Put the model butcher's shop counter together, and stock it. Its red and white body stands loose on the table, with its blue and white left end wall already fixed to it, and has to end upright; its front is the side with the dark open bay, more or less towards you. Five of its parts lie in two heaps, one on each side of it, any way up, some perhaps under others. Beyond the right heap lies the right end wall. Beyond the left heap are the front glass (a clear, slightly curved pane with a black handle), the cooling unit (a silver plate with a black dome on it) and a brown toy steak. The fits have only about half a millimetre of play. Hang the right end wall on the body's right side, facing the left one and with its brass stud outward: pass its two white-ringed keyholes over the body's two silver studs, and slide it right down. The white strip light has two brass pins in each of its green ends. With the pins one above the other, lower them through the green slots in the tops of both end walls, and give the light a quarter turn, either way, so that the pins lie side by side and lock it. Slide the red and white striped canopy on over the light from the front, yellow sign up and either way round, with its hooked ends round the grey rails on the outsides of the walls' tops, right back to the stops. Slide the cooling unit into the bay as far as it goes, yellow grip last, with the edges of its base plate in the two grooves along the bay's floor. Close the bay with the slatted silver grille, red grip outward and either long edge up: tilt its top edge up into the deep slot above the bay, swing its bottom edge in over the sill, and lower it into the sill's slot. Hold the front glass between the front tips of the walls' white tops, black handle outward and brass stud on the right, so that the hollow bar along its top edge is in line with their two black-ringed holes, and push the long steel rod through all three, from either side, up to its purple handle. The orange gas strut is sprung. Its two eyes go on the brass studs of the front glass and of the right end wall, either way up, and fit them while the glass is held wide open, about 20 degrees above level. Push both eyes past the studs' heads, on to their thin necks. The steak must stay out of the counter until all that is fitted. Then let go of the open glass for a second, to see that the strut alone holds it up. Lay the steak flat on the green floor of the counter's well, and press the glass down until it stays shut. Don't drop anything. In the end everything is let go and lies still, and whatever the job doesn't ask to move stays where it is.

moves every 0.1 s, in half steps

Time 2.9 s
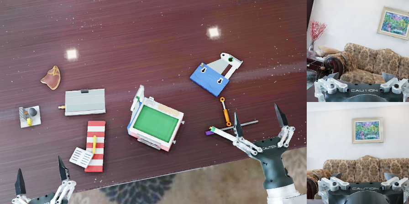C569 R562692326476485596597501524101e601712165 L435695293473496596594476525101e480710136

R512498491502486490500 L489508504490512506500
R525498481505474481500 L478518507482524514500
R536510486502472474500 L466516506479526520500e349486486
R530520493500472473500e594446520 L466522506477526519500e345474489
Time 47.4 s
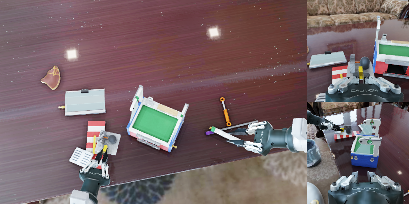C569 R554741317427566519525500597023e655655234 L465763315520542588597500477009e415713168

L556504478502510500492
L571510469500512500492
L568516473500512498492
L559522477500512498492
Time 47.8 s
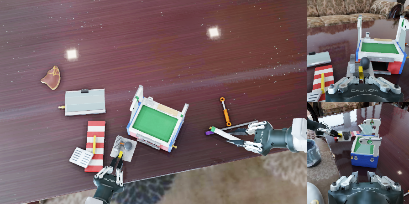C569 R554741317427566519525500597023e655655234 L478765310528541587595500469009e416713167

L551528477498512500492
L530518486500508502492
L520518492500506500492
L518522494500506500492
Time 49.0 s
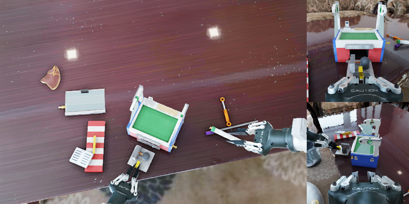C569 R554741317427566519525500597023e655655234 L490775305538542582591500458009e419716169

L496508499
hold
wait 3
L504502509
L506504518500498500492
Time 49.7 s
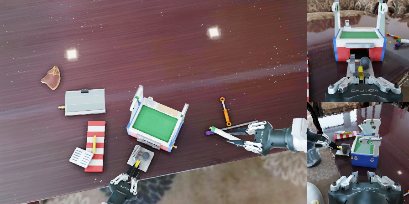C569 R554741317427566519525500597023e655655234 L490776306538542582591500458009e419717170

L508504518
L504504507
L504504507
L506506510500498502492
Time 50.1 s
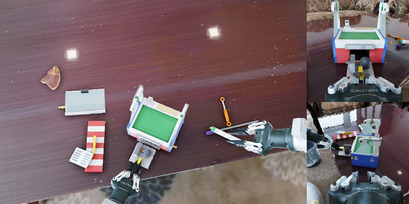C569 R554741317427566519525500597023e655655234 L491777309538542583591500459009e421719171

L505504513
L507504514
L504504511
L501502502
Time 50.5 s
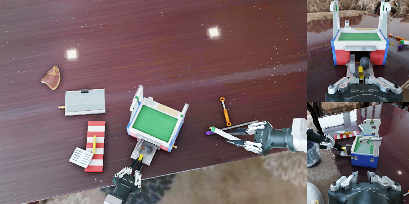C569 R554741317427566519525500597023e655655234 L492777311537542583591500459009e423720173

hold
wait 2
L500502498500498500508
hold
L505500503
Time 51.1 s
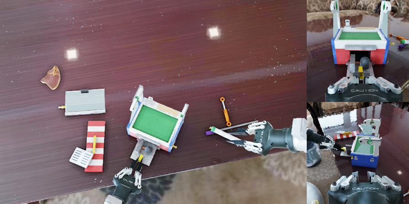C569 R554741317427566519525500597023e655655234 L492777311536542583592500460009e423721173

L506500510
L506500512
L503502513
L505502513
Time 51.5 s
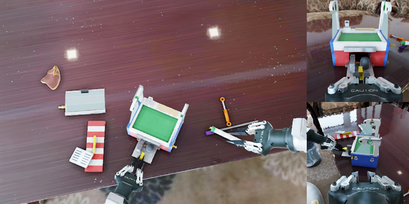C569 R554741317427566519525500597023e655655234 L493777313536542583592500460009e424722174

L503502513
L503502507
hold
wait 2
L506502512
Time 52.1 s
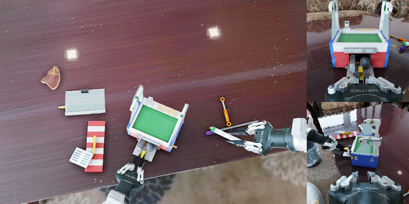C569 R554741317427566519525500597023e655655234 L494777314536542583592500460009e425723176

L509500523
L512500529
L512502529
L512502529
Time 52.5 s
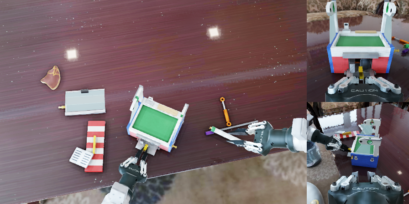C569 R554741317427566519525500597023e655655234 L496777320536542583592500460009e427725180

L512502527
L507502516
L505502513
L507502516
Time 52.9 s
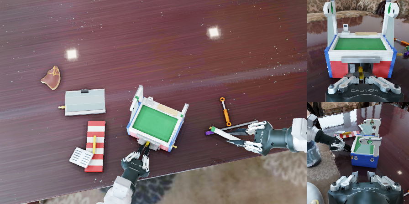C569 R554741317427566519525500597023e655655234 L498777324536542583592500460009e429727184

L509500516
L506502510
L504502509
L506502512
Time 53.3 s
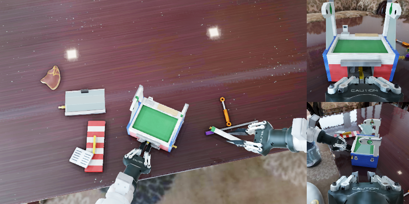C569 R554741317427566519525500597023e655655234 L499777326536542583592500460009e431728186

L506502512
L506502512
L503502507
hold
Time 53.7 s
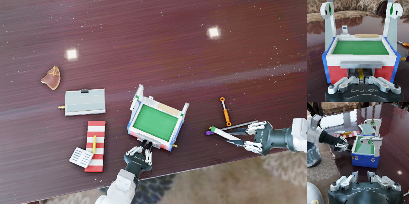C569 R554741317427566519525500597023e655655234 L500777328536542583592500460009e432729187

hold
hold
L500502500500500498514
L500502500500500498507
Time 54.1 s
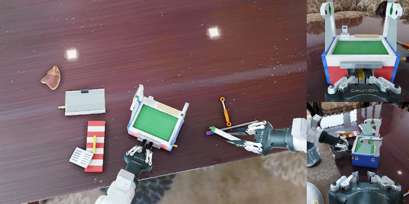C569 R554741317427566519525500597023e655655234 L500777328536541583592500460014e432729187

hold
hold
hold
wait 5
R486508515507512506507 L489486475
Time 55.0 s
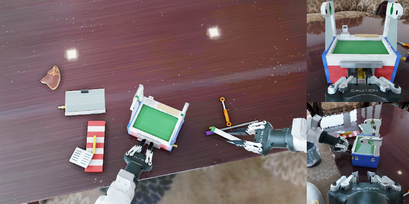C569 R554741319427565522527499596024e655656234 L500777327537541583592499460016e431728187

R472516532512522511507 L479474450
R476518513506514508505 L482478461
R481514512506512508500 L478466472499504504500
R482514527510518509500 L466456468499508506500
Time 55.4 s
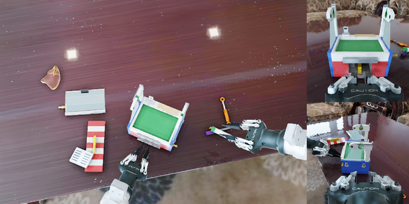C569 R549744325427558535539494592029e655659233 L495773319538543582591500458016e425724180

R479522520508518508500 L461450464499510506500
R491526512510516500500 L462448479496516507500
R502532509513516495500 L456440494494520509500
R503534505512514493500 L450434505495520511500
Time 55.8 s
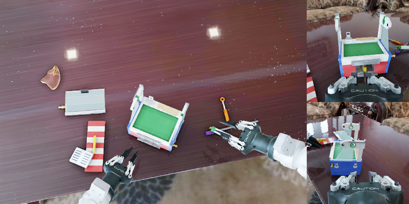C569 R548749329433555549550485585029e654664232 L487763315545549575585502448016e412714180

R513538495511510488500 L454438502495522511500
R525538489512506484500 L453442499493522513500
R530538486510506482500 L450442503493520513500
R532536485509504479500 L452440501493520511500
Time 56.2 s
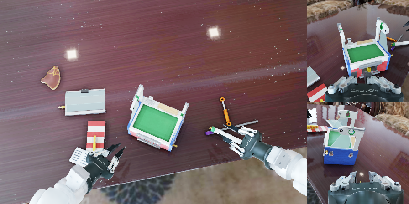C569 R554756328442558558552472581029e654665231 L478751314552557564576505435016e400703186

R535536481507502479500 L451442501493522511500
R537534482507502479500 L448444502493520513500e446424537
R538534480509502479500 L446446504493520513500e453424536
R538534480509500479500 L448450496491522512500
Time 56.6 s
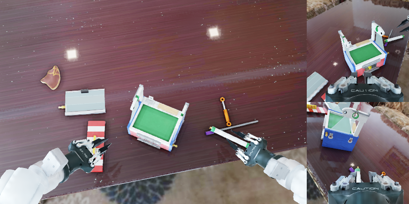C569 R561763325452561563548458577029e655663231 L468739314557564552563506423016e391690193

R538536478507500479500 L447454498491520512500
R539534480507502479500 L444454501491518512500
R538534480507502477500 L446452502491520512500
R538534480507502477500 L444450503493518513500e484456535
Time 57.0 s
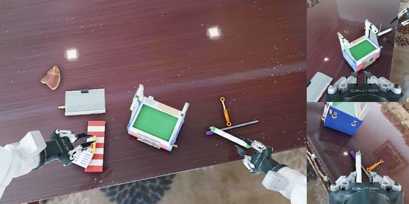C569 R569769322463564567541446574029e655662230 L459728313559571538550505413016e387682200

R518520486503500488500 L444452501493518513500e486458536
R504510491 L445454499491520512500
L450456503491518510500
L468472505495510505500
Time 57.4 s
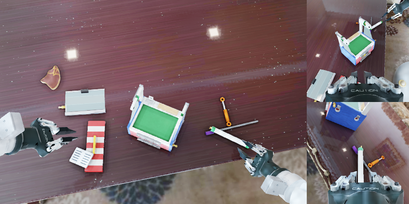C569 R571771320465565567539445574029e655663230 L449718313558577526537503407016e385675208

L475480502497508505500
L476480498495510505500e494466519
L475474502497508505500e494462519
L473486500497506505500
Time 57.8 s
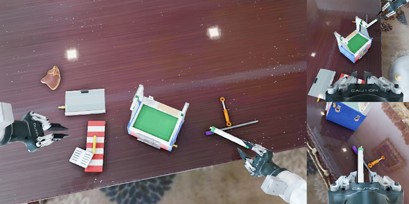C569 R571771320465565567539445574029e655663230 L445714313558579520531502405016e385670212

L480490499497504505500
L485490501497504503500
L489490502e494470507
L487492501499504504500e494464507
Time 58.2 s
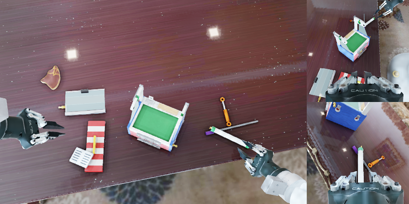C569 R571771320465565567539445574029e655663230 L443711313557580517527501404016e384667214

L482494498497504505500
L486496499
L493498503
L496500501e498486500
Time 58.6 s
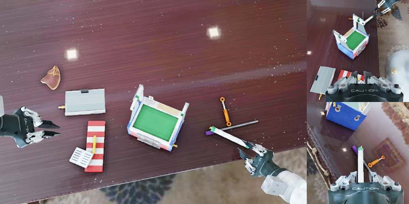C569 R571771320465565567539445574029e655662230 L441710313556581515526500403016e384665215

Le498486500
L496502499
L496504499
L496502501
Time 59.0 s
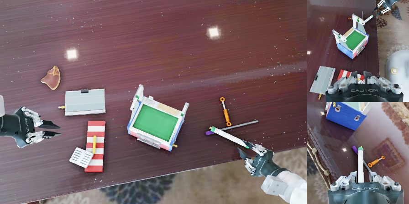C569 R571771320465565567539445574029e654664230 L441710313556581515526500403016e384664215

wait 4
R491514512512502494500
R483528521519502490500
R480530514516504493500
R491520521511504496500
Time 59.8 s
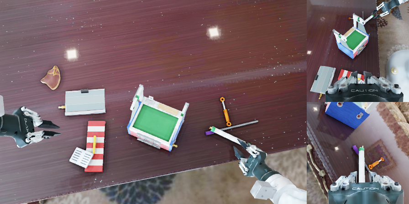C569 R568776323469560574536436567029e652674228 L441710313556582515526500403016e384663215

R492516519507502497500
R494512519507502496500
R492510515507502497500
R495508513
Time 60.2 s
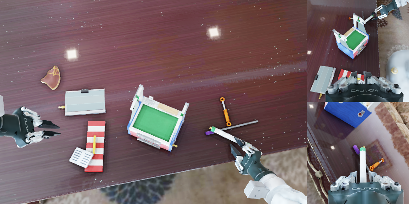C569 R567779326471557577536432564029e650681227 L441710313556582515526500403016e384663215

R496506516
R494506515
R494506515
R498504510
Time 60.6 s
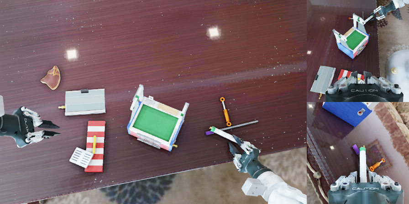C569 R566780328471557577536432564029e649683227 L441710313556582515526500403016e384663215

R499498506
R497498503
R497498503
R497498503
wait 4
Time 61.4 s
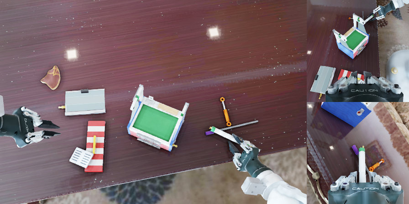C569 R566780328471557577536432564030e649684227 L441710313556582515526500403016e384663215

R500500500500500500470
R502500500500500500470
R502500500500500500481
R500500500500500500485
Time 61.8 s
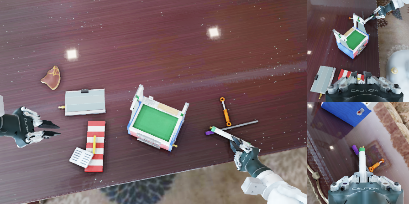C569 R566780328471557577536432564015e649683228 L441710313556582515526500403016e384663215

R500498500500500500485
R500498500500500500485
R500476500
R500452500
R487422503
R474406504500498500490
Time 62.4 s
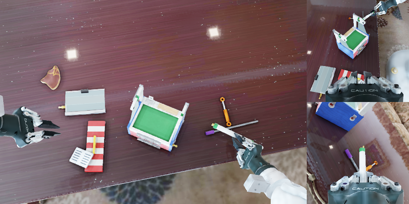C569 R565770329472558577536432564015e651678229 L441710313556582515526500403016e384663215

R451396509500496498490
R434396518
R422394519502498500490
R424394519502498500490
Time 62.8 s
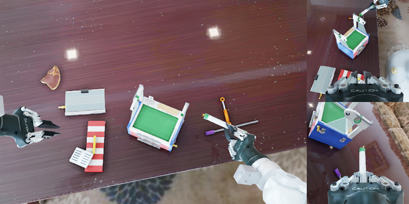C569 R554751331473559576533432565015e651675233 L441710313556582515526500403016e384663215

R419398520502496499490
R421402523503494503490
R451436517503498497490
R446446520502500492490e450364669
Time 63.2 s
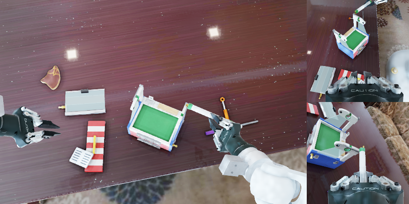C569 R541738334469559575533433566015e647668250 L441710313556582515526500403016e384663215

R427442524501500488490e414340696
R416446534503500486490e394356691
R423454542506500483490e382368674
R441466544508500481490e389396632
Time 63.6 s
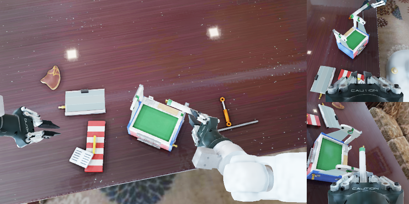C569 R526732337472561574530432567015e633652277 L441710313556582515526500403016e384663215

R443484540509496488490
R444516522
R446520518501500496490
R469514509e446478537
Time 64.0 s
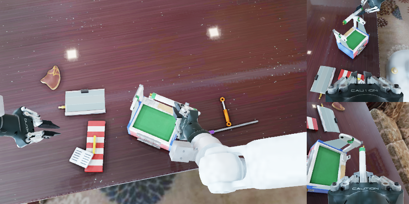C569 R515734341473561575527430566015e618648289 L441710313556582515526500403016e384663215

R475508511e452470530
R476508513
R474508513
R480508508500500498490e458476521
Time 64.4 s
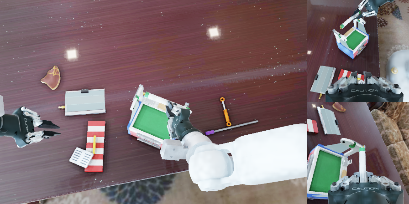C569 R510736342474561575526430566015e610645294 L441710313556582515526500403016e384663215

R482506506e454464520
R486500509
R490504508
R488506506e462470512
